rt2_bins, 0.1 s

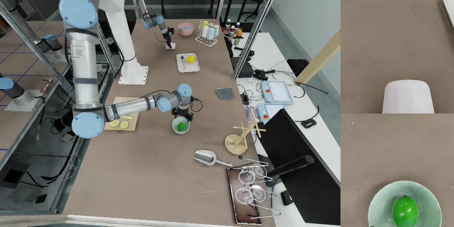R 480 -592 119, 0 0 -100, 93 -36 0, 88. L 347 455 43, 35 0 -93, -1 -100 0, 69. Camera 448 -1142 1009, -5 56 -83, 100 5 -3

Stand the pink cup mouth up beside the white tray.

0 128 128 128 128 128 128 0 128 128 130 129 142 128 173
